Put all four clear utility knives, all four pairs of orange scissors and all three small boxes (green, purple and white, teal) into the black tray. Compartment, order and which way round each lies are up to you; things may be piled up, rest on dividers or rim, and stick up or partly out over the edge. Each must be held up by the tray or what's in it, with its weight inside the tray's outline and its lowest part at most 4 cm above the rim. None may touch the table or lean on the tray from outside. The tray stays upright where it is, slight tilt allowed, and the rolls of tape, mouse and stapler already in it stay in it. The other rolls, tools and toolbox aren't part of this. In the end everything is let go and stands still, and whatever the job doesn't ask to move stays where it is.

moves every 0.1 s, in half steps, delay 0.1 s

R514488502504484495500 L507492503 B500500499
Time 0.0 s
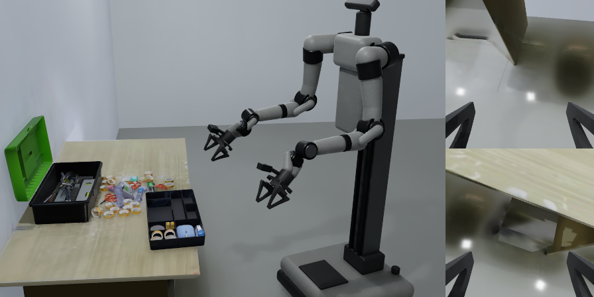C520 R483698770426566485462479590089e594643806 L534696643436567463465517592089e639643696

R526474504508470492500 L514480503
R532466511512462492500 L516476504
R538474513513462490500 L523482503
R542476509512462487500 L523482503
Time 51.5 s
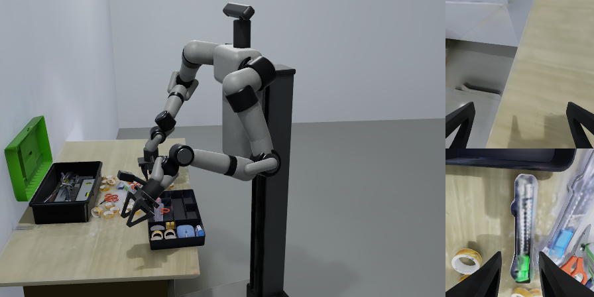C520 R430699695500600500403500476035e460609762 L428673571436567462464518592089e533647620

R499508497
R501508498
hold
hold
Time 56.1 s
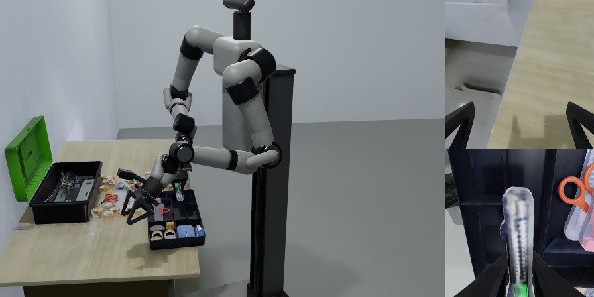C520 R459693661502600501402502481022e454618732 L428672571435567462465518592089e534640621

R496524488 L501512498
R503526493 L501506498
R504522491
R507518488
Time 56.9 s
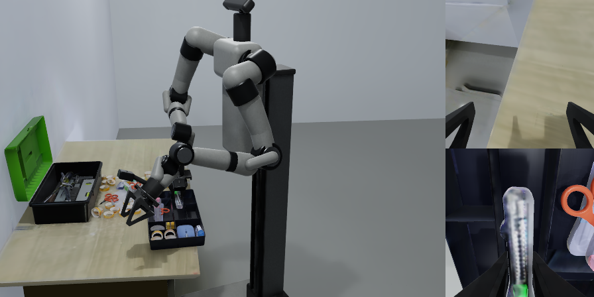C520 R458700660500600501402500482022e454620729 L428672571435566462465518592089e534641621

R505508493498502499514
R501500492497500501508
R503500493498500499507
R503500493
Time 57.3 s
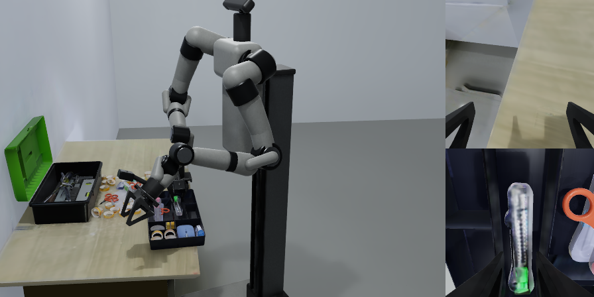C520 R458701660500600501402500482030e454620728 L428672571435566462464518592089e534641621

R506500492
R502500494
R503502497
hold
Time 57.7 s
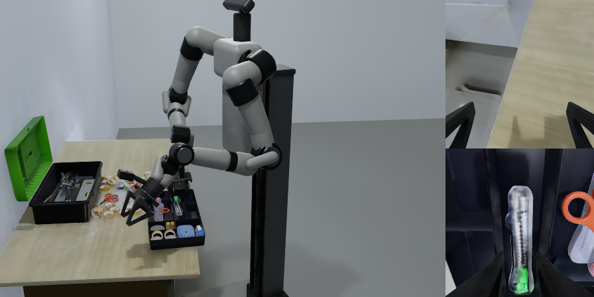C520 R458701659500600501402500482030e453619728 L428672571435566462464518592089e534641621

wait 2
R500478500498492499500
R500456500498484499500
R490446504500472500500
R476454516501464503500
R459468526501462503500
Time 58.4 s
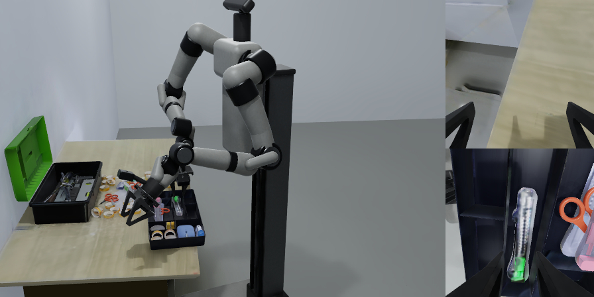C520 R459694659501600499405501468030e448612728 L428672571435566462464518592089e534641621

R447476530501462503500
R442488535500462504539e462394504
R439494538502462505539
R438496540502464505526
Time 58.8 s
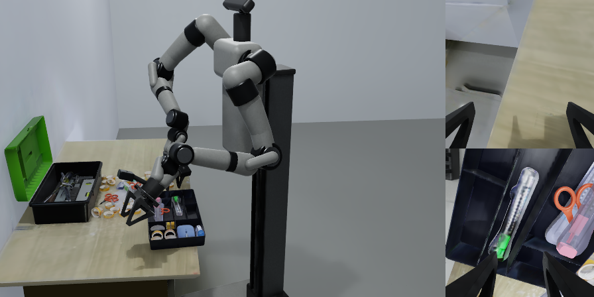C520 R452690664502600499420501440063e439591729 L428672571435566462464518592089e534641621

R440496536500462504506
R443498539503462503500
R442498541503464503500
R442496537502464505500
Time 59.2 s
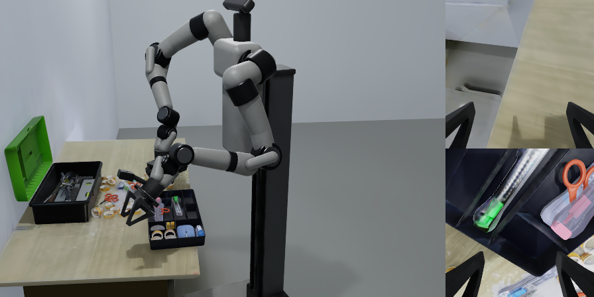C520 R443690669502600498439500420068e437578730 L428672571435566462464518592089e534641621

R445498540503462503500
R447498539503462503500
R447498541503462503500
R448498541503462503500
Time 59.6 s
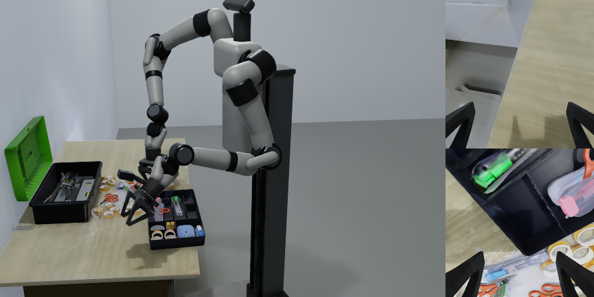C520 R434689675501600498464499407068e437571731 L428672570435566462464518592089e534641621

R448498541503464503500
R447496539501464503500
R447498539501462503500
R446498536501462503500
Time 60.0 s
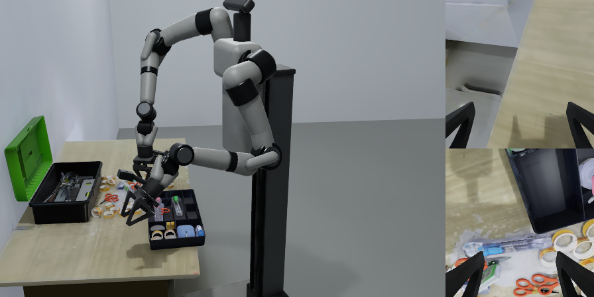C520 R427689681502600499487500401068e438567732 L428672570435566462464518592089e534641621

R449498535501462503500
R451496534499462502500
R456498529499460502500
R453498530499460502500
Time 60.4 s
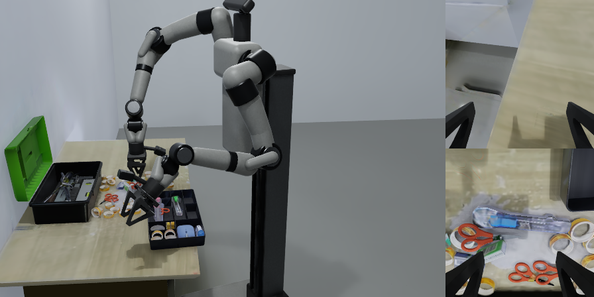C520 R417689688501600500514499401068e438566731 L428672570435566462464518592089e534641621

R454498529499462502500
R453500530501462503500
R457502530502460501500
R473502517500476500500e498510495
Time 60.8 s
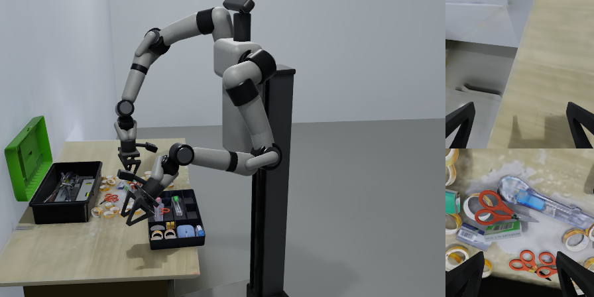C520 R407689695500600499544500410068e437567727 L428672570435566462464518592089e534641621

R485514511500486500500e496520498
R492528510500488500500
R491532516501488498500
R494518508501492498500
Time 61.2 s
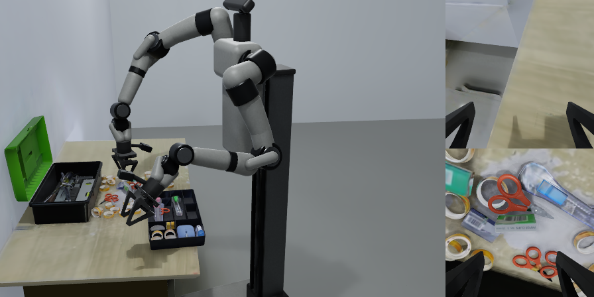C520 R403692697499600499552500415068e436570725 L428672570435566462464518592089e534641621

R501516503
R500516500
R501518503
R499516502
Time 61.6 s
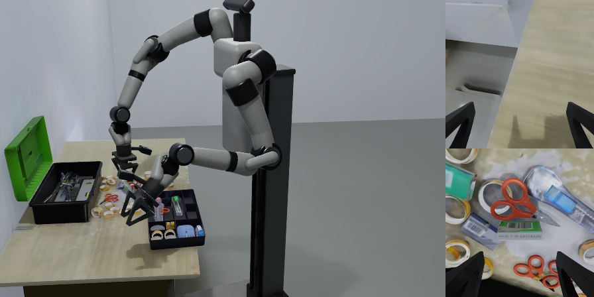C520 R404695698500600500553500415068e436573724 L428672570435566462464518592089e534641621

R497512501
R496512498
R496514498
R496510498
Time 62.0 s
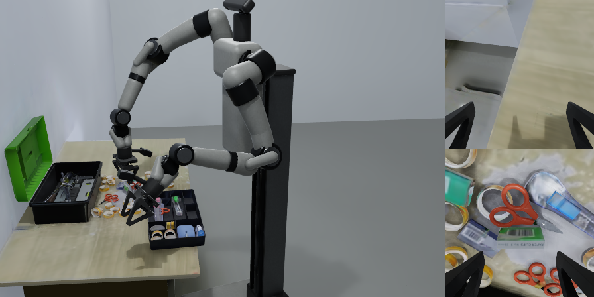C520 R404697698501600501553500415068e436575724 L428672570435566462464518592089e534641621

R498504499
hold
R496498498
R496498498
R496500498
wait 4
R496514498
R494526498
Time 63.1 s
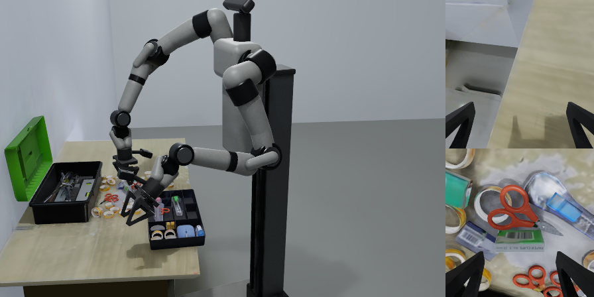C520 R404698698501600500554500416068e436576723 L428672570435566462464518592089e534641621

R502530496
R510528497
R505520498
R502516501
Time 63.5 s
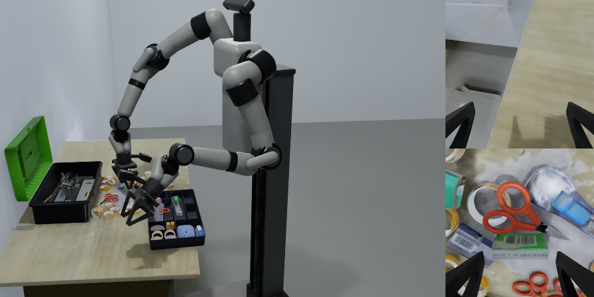C520 R404703697501600500554500416068e436580721 L428672570435566462464518592089e534641621

R502510501500500500460
R504506500500500500460
R503504499500500500460
R502504501500500500460
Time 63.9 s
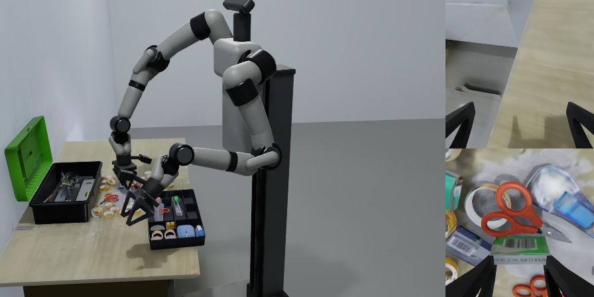C520 R403704697500600500554500416044e436581721 L428672570435566462464518592089e534641621

R504504502500500500460
R504504502500500500460
R501474503
R501444503
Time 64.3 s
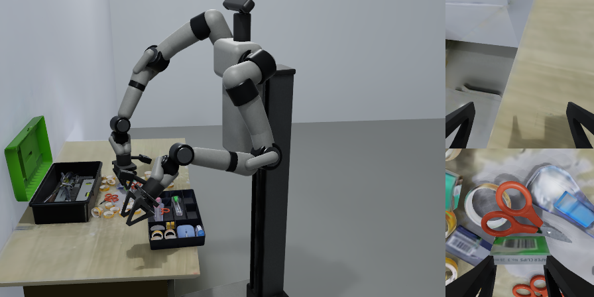C520 R404704697501600500554499416044e436580721 L428672570435566462464518592089e534641621

R496410500
R484394513
R491432516
R495476511
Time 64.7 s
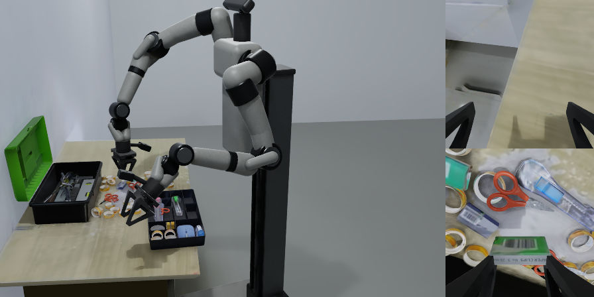C520 R403688695499600498555499416044e436568725 L428672570435566462464518592089e534641621

R506502511
R507504509
R505502509
R506502507
R504502506
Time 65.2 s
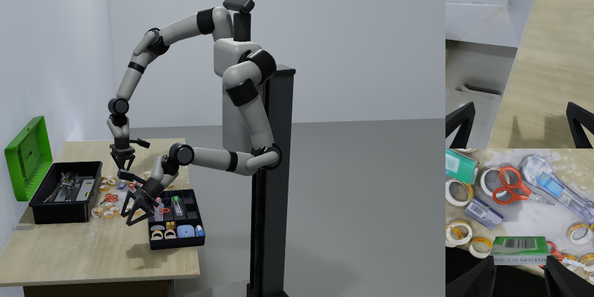C520 R403686695499600499554499416044e437566726 L428672570435566462464518592089e534641621

R502502505
hold
hold
hold
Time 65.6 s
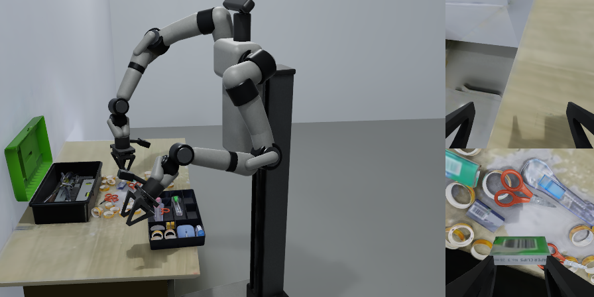C520 R403686696499600499554500416044e437566726 L428672570435566462464518592089e534641621

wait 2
R517500481500502500490
R532500464500506500490
R546500445498506499490
R539498442498506504490
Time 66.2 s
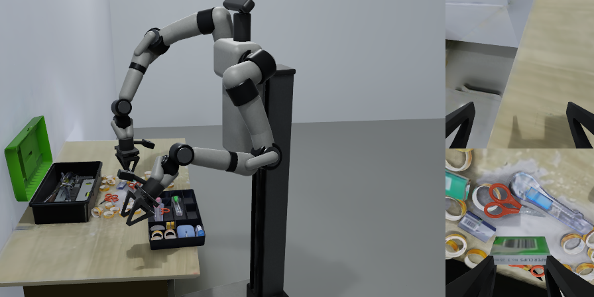C520 R410687692501600501551500414044e437566726 L428672570435566462464518592089e534641621

R537496442498506504490
R541498441497508501490
R540498439497508501490
R543498438497506501490
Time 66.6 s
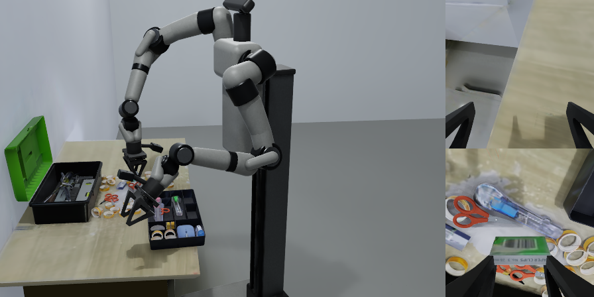C520 R417687685501600501546501411044e437565726 L428672570435566462464518592089e534641621

R544498436497506501490
R544498434497506501490
R544498434497506501490
R548500435497506501490
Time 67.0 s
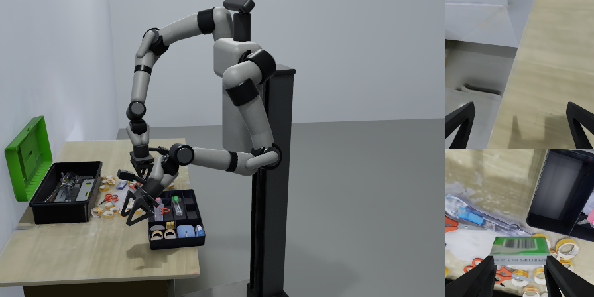C520 R425687674500600502541502409044e436566723 L428672570435566462464518592089e534641621

R549500438498506499490
R549500438496508498490
R548500435496508500490e497524486
R551500439497506501490
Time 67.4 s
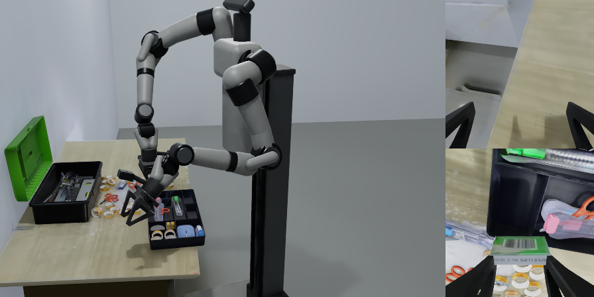C520 R434687664500600501536501407044e436568720 L428672570435566462464518592089e534641621

R553500440498506499490
R551500439498508499490
R550498436496508498490
R552500437496506498490
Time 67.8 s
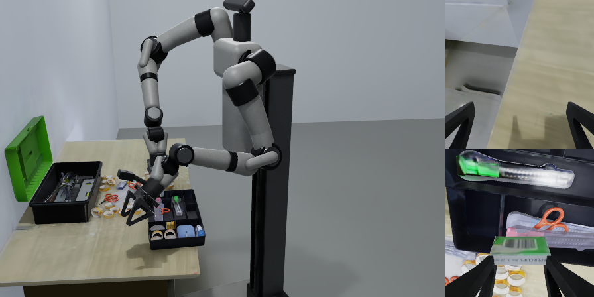C520 R443687654499600502530502405044e435573715 L428672570435566462464518592089e534641621

R552498437498506499490
R552498437498508499490
R554496436496508500490
R554498438496508500490
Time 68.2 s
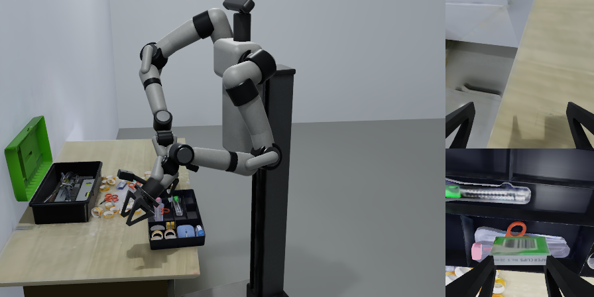C520 R453687643499600501524501403044e436579708 L428672570435566462464518592089e534641621

R552508441498506499490
R548518442498506499490
R529536462498506499490
R514542477498506499490
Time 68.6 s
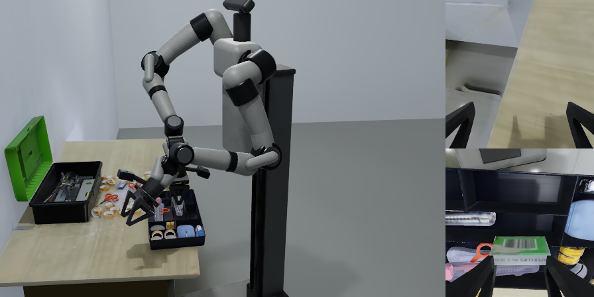C520 R462690634500600501521501402044e438584702 L428672570435566462464518592089e534641621

R503534488
R498528488
R501524487
R503522488
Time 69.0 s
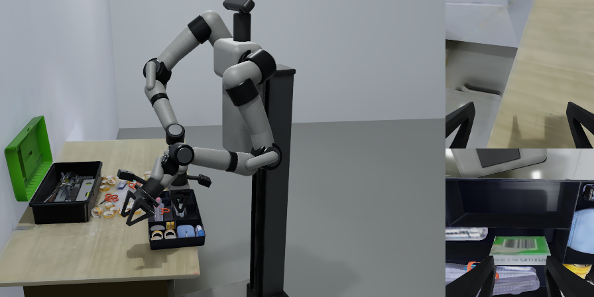C520 R462697634501600502518502402044e439590700 L428672570435566462464518592089e534641621

R503518488
R499516487
R501514487
R502514490
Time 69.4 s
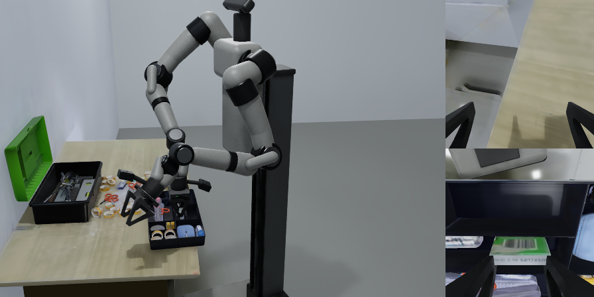C520 R462701634500600502517502401044e440593699 L428672570435566462464518592089e534641621

R502514490
R502512490
R501506487496500500517
R501502487496500500517
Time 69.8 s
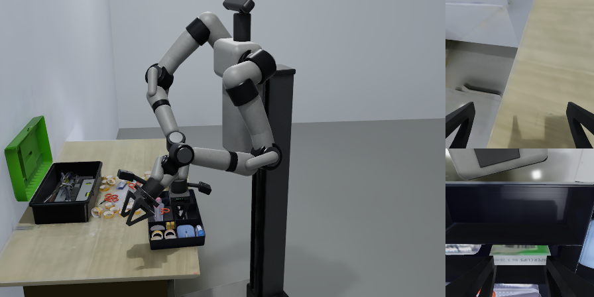C520 R462703634500600502517502401044e441594699 L428672570435566462464518592089e534641621

R501500487495498502515
R499498487
R500498489
R499500491
